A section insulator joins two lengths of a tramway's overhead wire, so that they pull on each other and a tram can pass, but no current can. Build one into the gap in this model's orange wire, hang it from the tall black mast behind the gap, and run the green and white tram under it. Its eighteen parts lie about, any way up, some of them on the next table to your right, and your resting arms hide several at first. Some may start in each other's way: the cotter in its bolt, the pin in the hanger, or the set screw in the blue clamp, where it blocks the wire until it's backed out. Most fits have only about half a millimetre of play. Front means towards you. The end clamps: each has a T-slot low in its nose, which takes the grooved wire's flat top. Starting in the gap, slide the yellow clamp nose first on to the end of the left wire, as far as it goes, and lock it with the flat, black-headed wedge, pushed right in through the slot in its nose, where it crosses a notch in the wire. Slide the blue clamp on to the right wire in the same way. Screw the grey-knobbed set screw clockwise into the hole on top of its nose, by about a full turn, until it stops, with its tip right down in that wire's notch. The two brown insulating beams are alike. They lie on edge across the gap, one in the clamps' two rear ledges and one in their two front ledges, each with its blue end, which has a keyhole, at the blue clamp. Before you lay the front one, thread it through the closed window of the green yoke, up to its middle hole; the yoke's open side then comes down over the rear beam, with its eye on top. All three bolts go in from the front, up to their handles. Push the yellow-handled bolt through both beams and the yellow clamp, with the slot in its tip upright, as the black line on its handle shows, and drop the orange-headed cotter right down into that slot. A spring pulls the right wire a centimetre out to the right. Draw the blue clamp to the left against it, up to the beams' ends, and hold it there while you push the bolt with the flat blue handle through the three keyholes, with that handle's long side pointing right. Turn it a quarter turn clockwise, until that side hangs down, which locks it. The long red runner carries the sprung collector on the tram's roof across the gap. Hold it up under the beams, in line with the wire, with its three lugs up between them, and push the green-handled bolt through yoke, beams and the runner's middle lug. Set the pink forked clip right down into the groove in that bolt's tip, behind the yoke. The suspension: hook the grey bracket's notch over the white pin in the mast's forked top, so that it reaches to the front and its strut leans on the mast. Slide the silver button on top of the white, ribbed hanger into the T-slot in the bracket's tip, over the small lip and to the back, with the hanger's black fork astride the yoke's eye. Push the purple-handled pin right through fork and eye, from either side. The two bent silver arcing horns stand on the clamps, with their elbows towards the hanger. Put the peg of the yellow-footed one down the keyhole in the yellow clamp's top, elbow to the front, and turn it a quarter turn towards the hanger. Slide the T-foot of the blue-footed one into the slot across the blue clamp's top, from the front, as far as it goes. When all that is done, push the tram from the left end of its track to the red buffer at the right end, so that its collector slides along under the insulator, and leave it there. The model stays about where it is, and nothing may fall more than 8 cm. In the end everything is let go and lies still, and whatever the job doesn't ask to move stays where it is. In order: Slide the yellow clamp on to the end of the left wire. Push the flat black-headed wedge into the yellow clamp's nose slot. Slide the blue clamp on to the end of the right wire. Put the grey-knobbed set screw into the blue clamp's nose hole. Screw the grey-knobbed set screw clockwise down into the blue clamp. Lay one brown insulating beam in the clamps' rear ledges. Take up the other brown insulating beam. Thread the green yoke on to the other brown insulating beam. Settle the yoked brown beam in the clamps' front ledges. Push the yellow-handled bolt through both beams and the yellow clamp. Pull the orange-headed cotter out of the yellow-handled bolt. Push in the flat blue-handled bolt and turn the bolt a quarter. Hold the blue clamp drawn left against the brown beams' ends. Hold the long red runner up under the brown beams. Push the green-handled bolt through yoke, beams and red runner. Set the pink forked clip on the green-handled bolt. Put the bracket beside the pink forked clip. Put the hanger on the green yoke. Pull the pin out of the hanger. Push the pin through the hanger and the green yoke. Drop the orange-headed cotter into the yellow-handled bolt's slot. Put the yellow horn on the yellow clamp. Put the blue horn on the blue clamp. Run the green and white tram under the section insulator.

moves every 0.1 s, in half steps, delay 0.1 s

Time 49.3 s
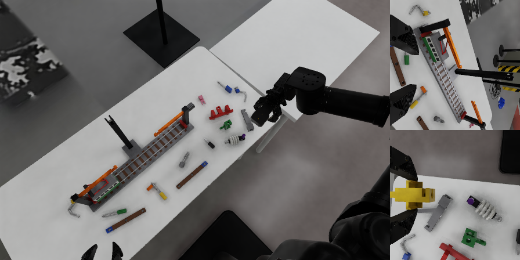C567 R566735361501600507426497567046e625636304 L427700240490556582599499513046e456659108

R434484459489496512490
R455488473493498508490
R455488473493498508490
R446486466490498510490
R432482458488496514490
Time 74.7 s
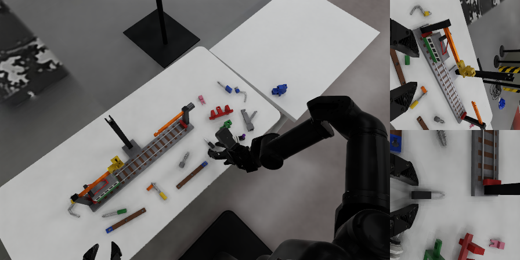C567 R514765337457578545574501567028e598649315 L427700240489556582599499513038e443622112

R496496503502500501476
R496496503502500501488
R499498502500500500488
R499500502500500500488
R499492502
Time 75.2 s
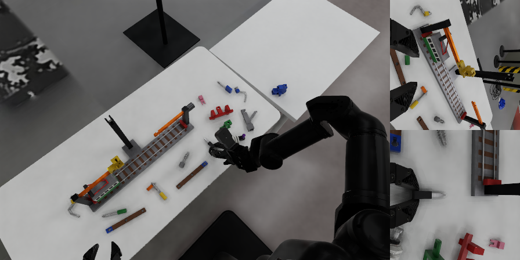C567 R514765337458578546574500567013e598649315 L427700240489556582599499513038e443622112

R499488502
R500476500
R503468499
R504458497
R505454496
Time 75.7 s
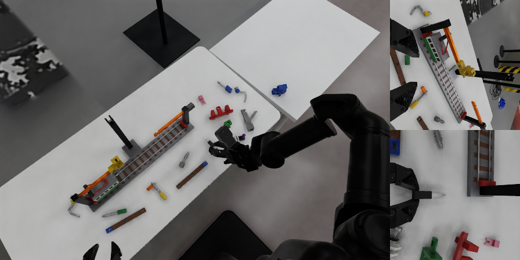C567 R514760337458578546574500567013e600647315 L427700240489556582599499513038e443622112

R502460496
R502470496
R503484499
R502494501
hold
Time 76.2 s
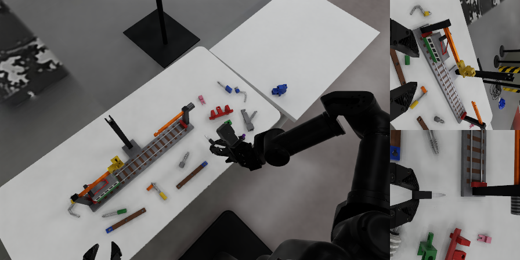C567 R514753336457578546574501568013e605644314 L427700240489556582599499513038e443622112

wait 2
R494498494496500503490
R485496490493500508490
R466490479490502515490
R456488471485502519490
R444486460480500523490
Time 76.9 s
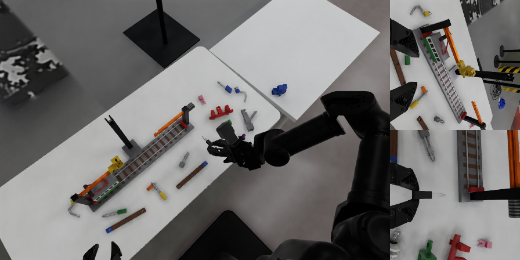C567 R510752334452577542574510566013e605644314 L427700240489556582599499513038e443622112

R440484460479502525490
R455488470485502519490
R455488470485500519490
R445486463481500522490
R455488470486500517490
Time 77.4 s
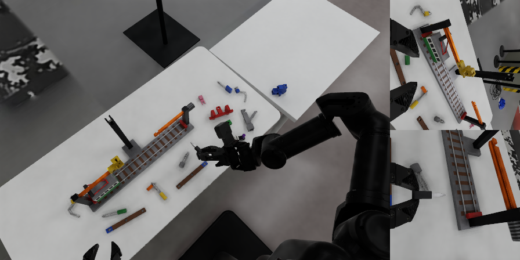C567 R497748325438572530570535562013e603646315 L427700240489556582599499513038e443622112

R456488471485502519490
R448488467480502523490
R456490471486502517490
R455490473486502517490
R446486466481502522490
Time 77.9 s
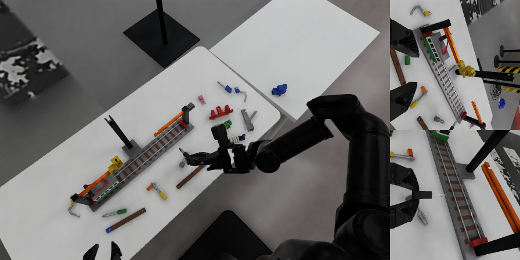C567 R485745318426564521564555555013e598649315 L427700240489556582599499513038e443622112

R455488470486500517490
R456488471485500519490
R448486467480502523490
R456490471484502516490
R456490471486502517490
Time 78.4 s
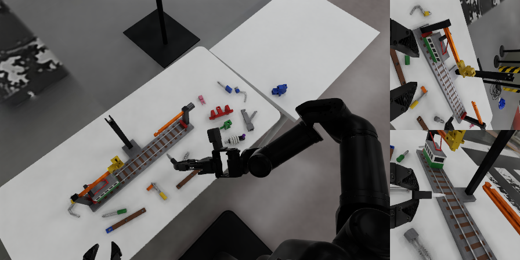C567 R473741309416553513552573544013e593654315 L427700240489556582599499513038e443622112

R447486468482502524490
R457492470486500517490
R456490471484502516490
R447484468480502523490
R455488470485500519490
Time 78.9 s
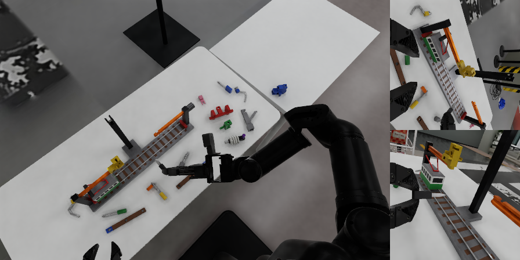C567 R461737302408538508539587532013e586660314 L427700240489556582599499513038e443622112

R457492474486502517490
R447486468481504522490
R456490469486502517490
R458490472486502517490
R449486472480502523490
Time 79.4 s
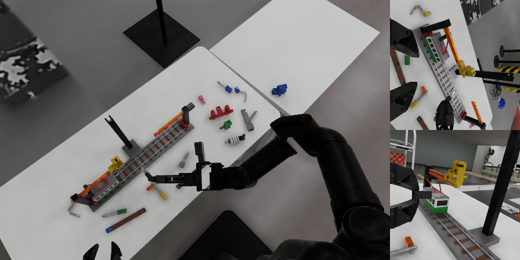C567 R449734294403523505523595518013e578668310 L427700240489556582599499513038e443622112

R456488469485500519490
R457492474486502517490
R455490478483502518490
R457490474484502516490
R466494488491502513490
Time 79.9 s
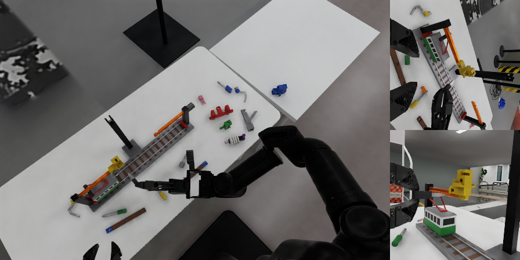C567 R438730287400506503506600504013e570676305 L427700240489556582599499513038e443622112

R470496493492502511490
R472496496493502508490
R479498497494500506490
R483498502
R486500508498502504490
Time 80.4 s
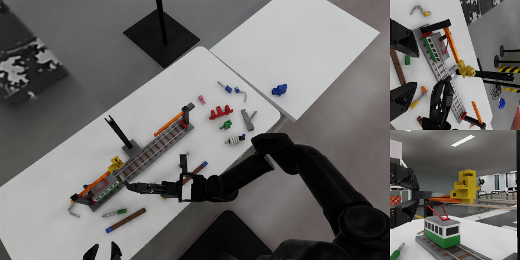C567 R431729285400499504498600497013e564680301 L427700240489556582599499513038e443622112

R486498508
R486500504
R490500506
R491500509
R493498508
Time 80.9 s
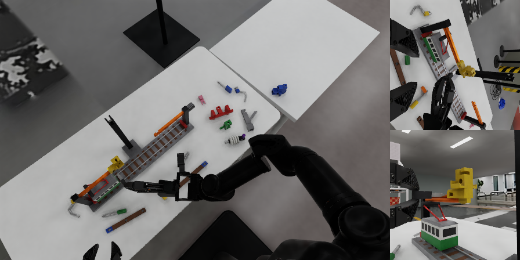C567 R428729287400497504497600497013e562681299 L427700240489556582599499513038e443622112

R496498503
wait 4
R497498501
R496498500
R492498502
R491500504502500501490
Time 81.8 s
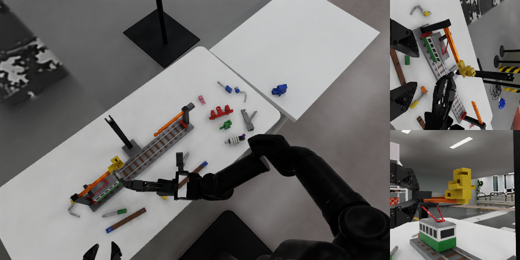C567 R427729288400497505497600497013e561681299 L427700240489556582599499513038e443622112

R492500507
R494500506
R493498508
R493498508
R493498508
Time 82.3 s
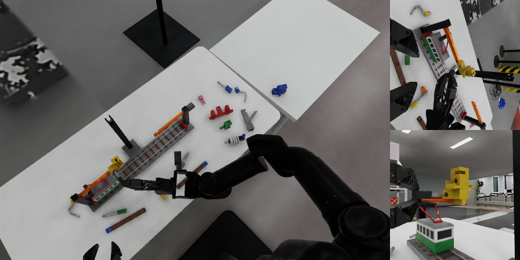C567 R425729289400497505497600497013e560680299 L427700240489556582599499513038e443622112

R493500508
R490500510
R489500512
R493498508
R496498507
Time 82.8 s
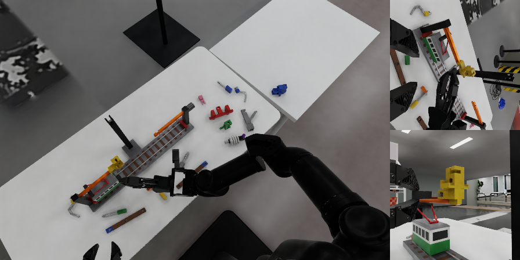C567 R423729291400497505497600497013e558680298 L427700240489556582599499513038e443622112

R494500506
R495500504
hold
hold
hold
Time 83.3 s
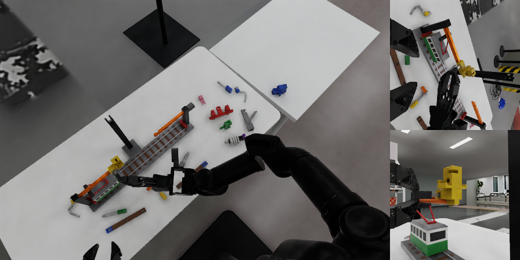C567 R422729292400497505497600497013e557680298 L427700240489556582599499513038e443622112

R499498502502500501490
R496498503
R493500508504500500490
R490500510
R493498508
R493498508
R491498509
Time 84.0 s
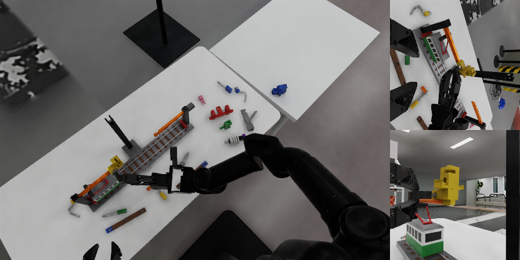C567 R421729294400497505497600499013e556680298 L427700240489556582599499513038e443622112

R492498507
R494498506
R494498506
R494498506
R494498506
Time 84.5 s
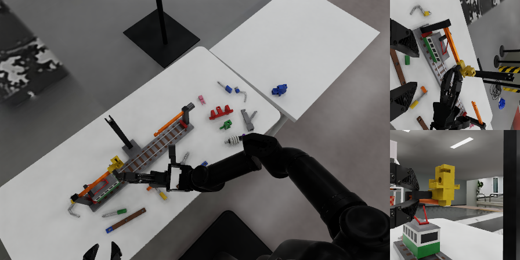C567 R420729295400497504497600499013e554680298 L427700240489556582599499513038e443622112

R495498504
R496498503
R496498503
R496498503
R496498503
R496498503
R496498503
R496498503
R496498503
R496498503
R498498504
R498498504
R496498503
R497498501501496503490
R498498499500492504490
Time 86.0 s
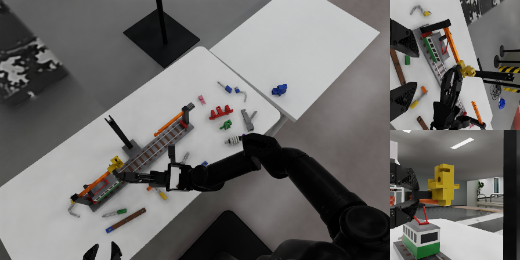C567 R419729295400496504496600499013e554680297 L427700240489556582599499513038e443622112

R496498503501494503490
R496498503
R496498503
R495500504
R494500503
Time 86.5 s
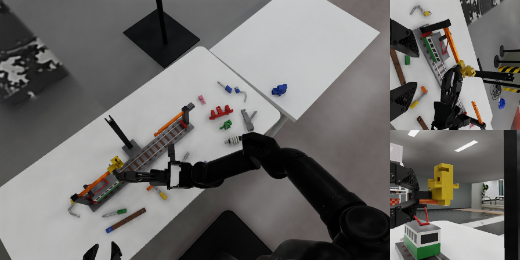C567 R419729295400494500494600499013e553679297 L427700240490556582599499513038e443622112

R494500503
R494500503
R492500502
R494498503
R495496504
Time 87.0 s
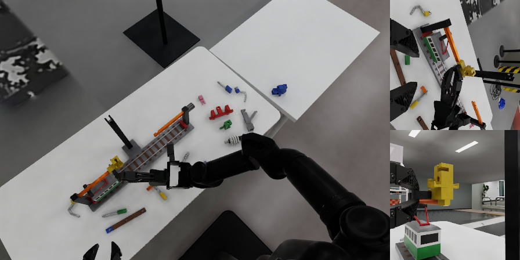C567 R419729295400494500494600499013e552679297 L427700240490556582599499513038e443622112

R494496506
R495496509
R496498507
R496500507
R496500507
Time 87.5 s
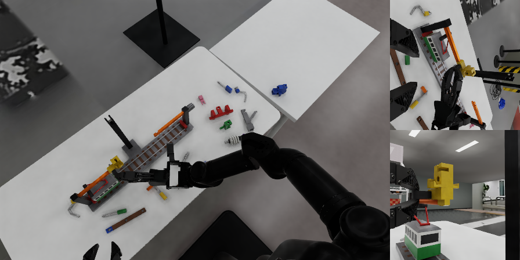C567 R419729295400494500494600499013e552679297 L427700240490556582599499513038e443622112

R496498507
R496498507
R496498507
R496498507
R496498507
R496498507
R496498507
R496498507
R496498507
R496498507
R496498507
R496498507
R496498507
R496498507
R495498504502500501490
R497498501501498503490
R493498505
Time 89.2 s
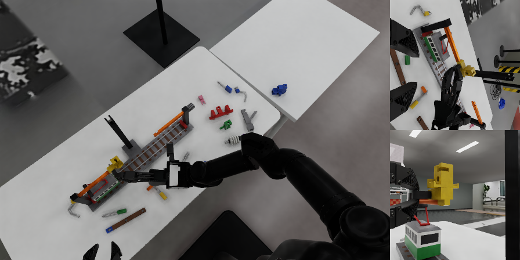C567 R419729295400493499493600499013e552679297 L427700240490556582599499513038e443622112

R491498509
R490498510
R489498512
R491498513
R493498512
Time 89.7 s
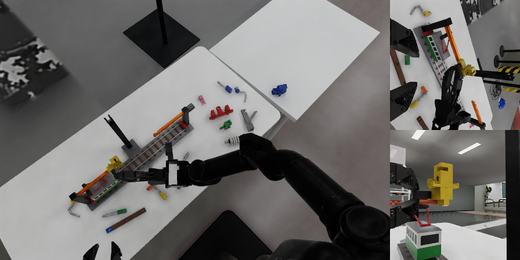C567 R418729296400492498492600499013e550679296 L427700240490556582599499513038e443622112

R494498511
R496498511
R496498511
R496498511
R496498511
R496498511
R496498511
R496498511
R496498511
R496498511
R496498511
R496498511
R496498511
R497498505500500500490
R498500499
R497500501500500500514
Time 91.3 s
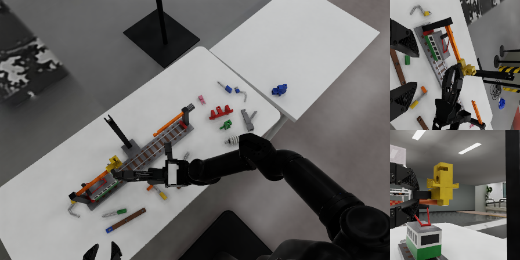C567 R417729296400492497492600498013e550679295 L427700240490556582599499513038e443622112

R497498501500500500511
R497498501500500500509
hold
hold
hold
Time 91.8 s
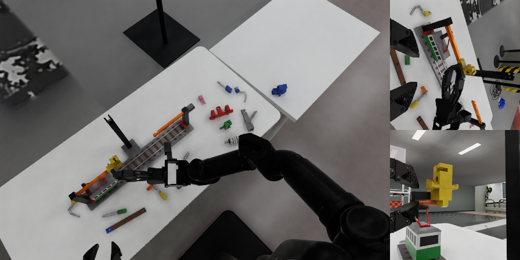C567 R417729296400492497492600499022e550679296 L427700240490556582599499513038e443622112

hold
R509502500
R518502501
R526504503
R527506501
R523506499
R521504500
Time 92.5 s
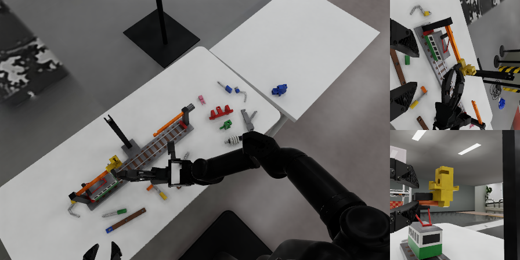C567 R421728296400492497492600498022e553679297 L427700240490556582599499513038e443622112

R516506500
R516506500
R517506498
R519506499
R512504500
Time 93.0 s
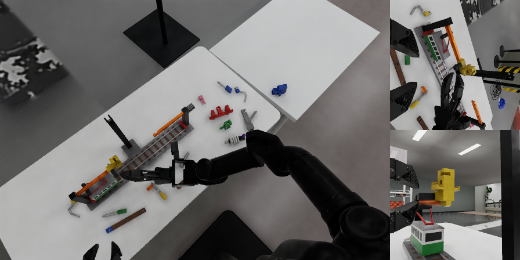C567 R424729296400492497492600498022e556679299 L427700240490556582599499513038e443622112

R507504499
R504504500
R504504500
R504504500
R504504500
R503504499
hold
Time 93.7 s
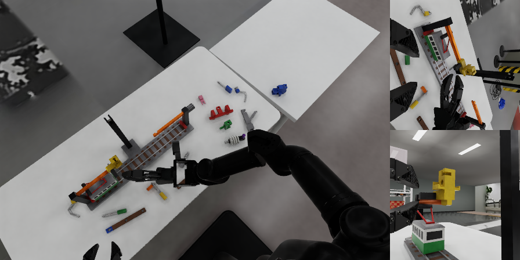C567 R425729296400492497492600498022e557679299 L427700240490556582599499513038e443622112

hold
hold
hold
R506500494500500500477
R511500488500500500477
R511500481498500499483
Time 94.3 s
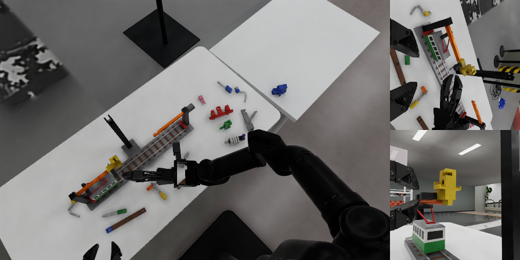C567 R426729295400492497492600499010e558679299 L427700240490556582599499513038e443622112

R509500480
R499500481
R491502488
R490500492
R489498496
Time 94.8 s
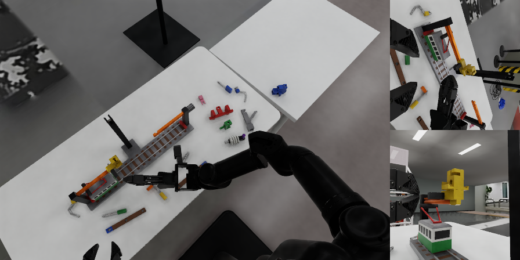C567 R426729292400492497492600498000e559680299 L427700240490556582599499513038e443622112

R486498501
R481498501
R487496502
R489496503
R489496503
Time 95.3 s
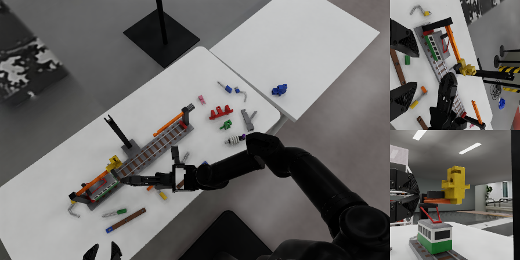C567 R424730292400492497492600498000e557680298 L427700240490556582599499513038e443622112

R490494501
R495494502
R497496501
R497496501
R497496501
R497498501
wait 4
R495498504501500503500
R491498509
R493500508
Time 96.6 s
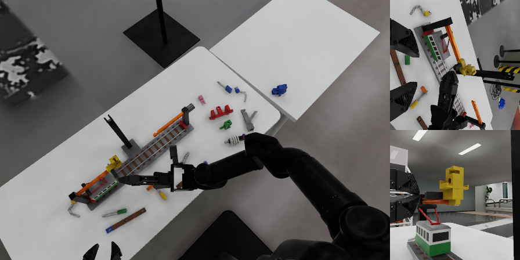C567 R422729292400492497492600498000e555680298 L427700240490556582599499513038e443622112

R496500507
R496500507
R493500508
R493500508
R494498506
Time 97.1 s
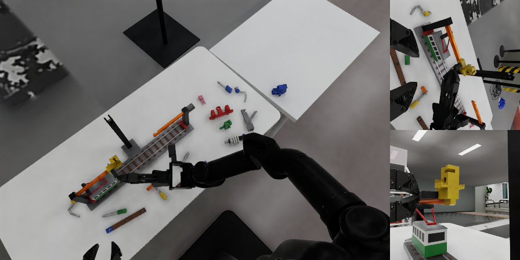C567 R421729294400491497491600498000e554680297 L427700240490556582599499513038e443622112

R494498506
R496498507
R498498508
R499498506
R499498506
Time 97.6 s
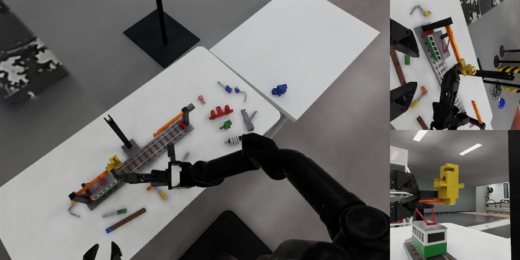C567 R420729294400491497492600498000e553680296 L427700240490556582599499513038e443622112

R499498506
R499498506
R499498506
R499498506
R499498506
R499498506
R499498506
R499498506
R499498506
R504498500
R508498493499500502500
R516502491
R521506491
R522506489
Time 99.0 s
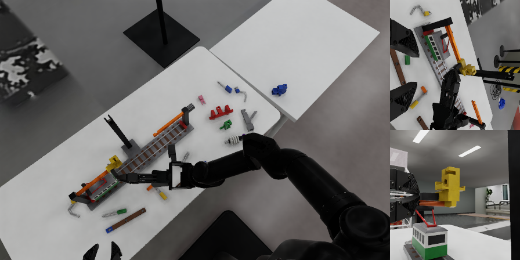C567 R422728294401490497490599498000e554680297 L427700240490556582599499513038e443622112

R519506490
R515506490
R516508491
R518508492
R518508492
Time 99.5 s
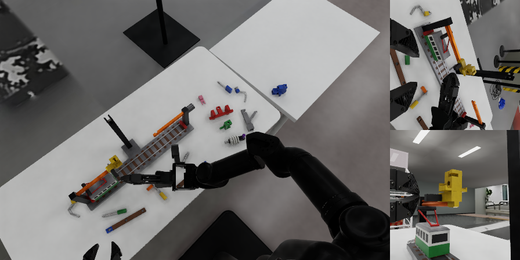C567 R425728293401490497490599498000e557680298 L427700240490556582599499513038e443622112

R512506491
R508506490
R506508494
R506508494
R505508496
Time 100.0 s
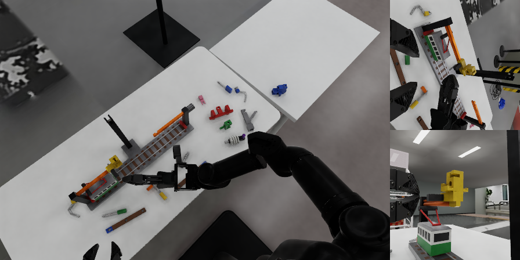C567 R426728292401490497490599498000e558680299 L427700240490556582599499513038e443622112

R505506496
hold
hold
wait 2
R511502506502500496540
R522502514506502494540
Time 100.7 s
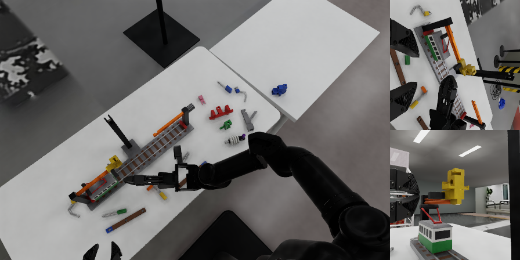C567 R427729292400491497491600498002e560680299 L427700240490556582599499513038e443622112

R542504532508506490540
R554504539509508487540
R542504528506506489540
R541502525505506491540
R549504531507506488527
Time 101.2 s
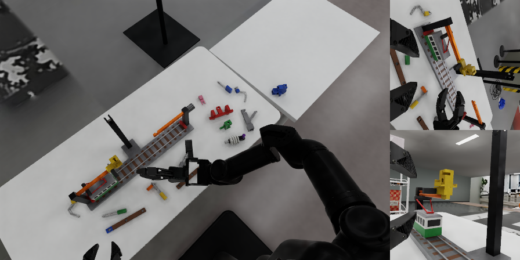C567 R438731299400500502500600504063e570676305 L427700240490556582599499513038e443622112

R562508545510508485515
R539500528507506492507
R539500524505506491500
R550504530507506488500
R562508545510508485500
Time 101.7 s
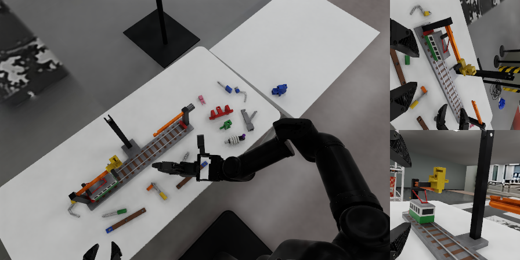C567 R450733307401510507510599510085e580671309 L427700240490556582599499513038e443622112

R539504528508506490500
R538502526505506491500
R549504531507506488500
R564506546510508485500
R541502529508506490500
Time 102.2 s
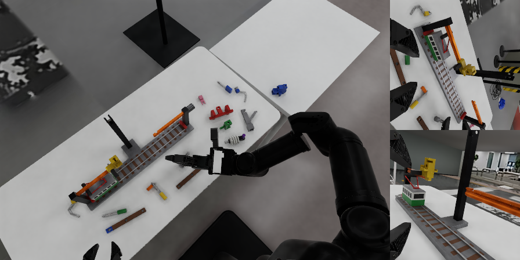C567 R463735316403520514522596516085e590665311 L427700240490556582599499513038e443622112

R539504528506506489500
R548504533507506488500
R564506546510510485500
R541504529508506490500
R538504526505506491500
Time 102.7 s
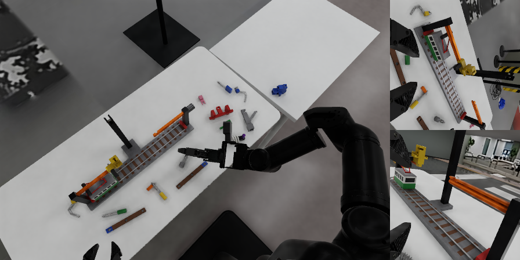C567 R475737324407528521533592520085e599660311 L427700240490556582599499513038e443622112

R549504536508508489500
R564508546510508485500
R541504529506506489500
R539502528505506491500
R549504531508506489500
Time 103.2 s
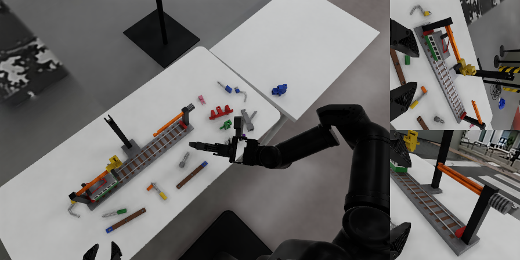C567 R487738332411536529543587524085e606655311 L427700240490556582599499513038e443622112

R564508546510510485500
R541504529508506490500
R539504528507506492500
R550506537507508488500
R564508546509510484500
